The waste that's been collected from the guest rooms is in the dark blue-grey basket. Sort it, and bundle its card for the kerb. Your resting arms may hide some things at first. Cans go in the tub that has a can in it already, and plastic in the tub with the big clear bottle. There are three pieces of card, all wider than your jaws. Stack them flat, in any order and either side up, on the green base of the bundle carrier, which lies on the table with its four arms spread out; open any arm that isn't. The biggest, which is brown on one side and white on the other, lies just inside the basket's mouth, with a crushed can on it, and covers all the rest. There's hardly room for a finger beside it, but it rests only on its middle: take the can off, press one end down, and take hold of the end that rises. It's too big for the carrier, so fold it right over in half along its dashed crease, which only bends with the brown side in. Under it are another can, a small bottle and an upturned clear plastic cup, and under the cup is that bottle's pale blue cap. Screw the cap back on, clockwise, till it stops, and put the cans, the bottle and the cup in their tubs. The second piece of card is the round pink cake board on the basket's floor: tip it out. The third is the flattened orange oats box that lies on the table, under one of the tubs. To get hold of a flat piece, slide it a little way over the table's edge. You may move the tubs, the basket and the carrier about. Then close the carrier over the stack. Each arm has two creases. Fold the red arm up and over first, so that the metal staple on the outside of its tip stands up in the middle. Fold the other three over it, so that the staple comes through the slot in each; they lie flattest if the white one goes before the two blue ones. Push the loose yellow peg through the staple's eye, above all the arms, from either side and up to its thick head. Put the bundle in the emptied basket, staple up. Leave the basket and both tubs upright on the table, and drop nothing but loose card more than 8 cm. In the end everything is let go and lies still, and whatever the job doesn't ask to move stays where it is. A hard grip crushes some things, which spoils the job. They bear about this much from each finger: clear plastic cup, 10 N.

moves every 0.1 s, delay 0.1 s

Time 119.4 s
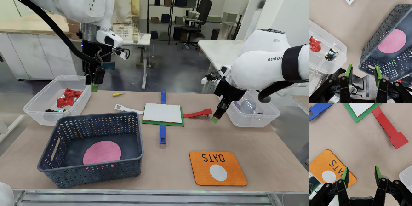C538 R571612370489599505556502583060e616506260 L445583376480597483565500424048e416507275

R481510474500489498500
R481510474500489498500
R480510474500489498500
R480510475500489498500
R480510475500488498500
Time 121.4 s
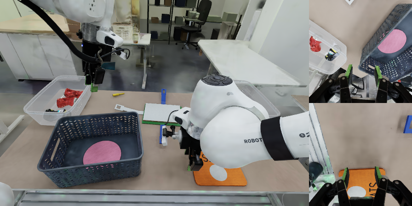C538 R541634332501600500499500600060e614506262 L445583376480597483565500424048e416507275

R498507498
R499507498
R498508497
R498508497
R499504498
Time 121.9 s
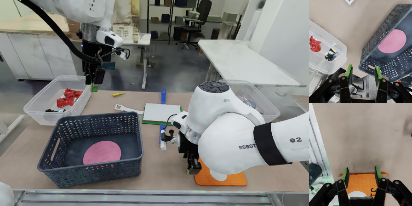C538 R540638331501600500498500600060e612505264 L445583376480597483565500424048e416507275

hold
hold
hold
R500503499500500500516
R500506499500500500516
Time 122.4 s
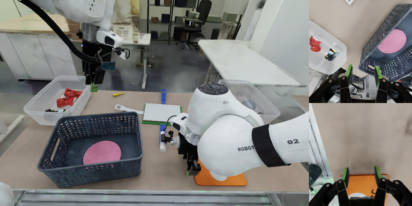C538 R540638331501600500498500600061e611505265 L445583376480597483565500424048e416507275

R499506500500500500513
R499506500
R499506500
R500505500
R500506501
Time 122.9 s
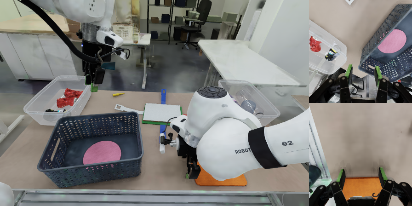C538 R540641330500600500498500600076e610505267 L445583376480597483565500424048e416507275

R501506501
R501506501
R500506501
R500507500
R500500500
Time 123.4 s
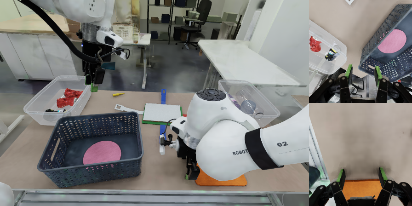C538 R539643330500600500498500600076e609505268 L445583376480597483565500424048e416507275

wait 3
R507499500
R514498499
R523498504
R526499508
R527500511
R526500511
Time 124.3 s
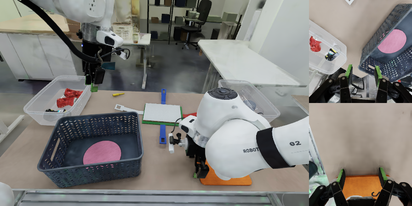C538 R548642332501600500499500600076e613505264 L445583376480597483565500424048e416507275

R526500510
R527500510
R526500510
R526499510
R526500510
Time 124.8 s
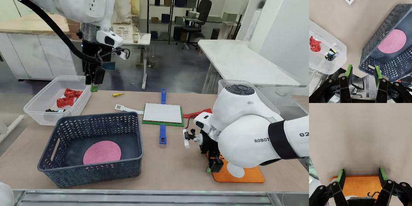C538 R562642338501600500499500600076e616506260 L445583376480597483565500424048e416507275

R527500510
R526500510
R526499510
R526499510
R526500510
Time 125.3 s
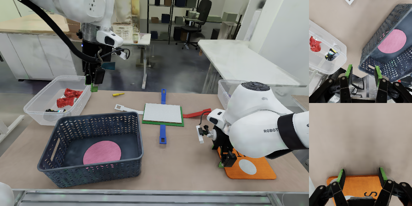C538 R575642343501600500499500600076e617507258 L445583376480597483565500424048e416507275

R526500510
R526500510
R526500510500499501500
R526500510
R526500510
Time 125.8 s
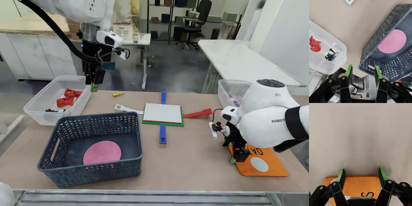C538 R589642348500600500498500600076e617507258 L445583376480597483565500424048e416507275

R526500510
R526501510
R527501509
R527501507
R527500506
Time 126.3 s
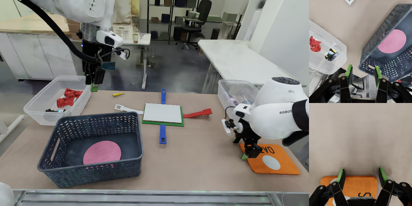C538 R603642353500600500498500600076e617506259 L445583376480597483565500424048e416507275

R525500505
R522501503
R517501502500500499500
R509501501
R508501502e506500502
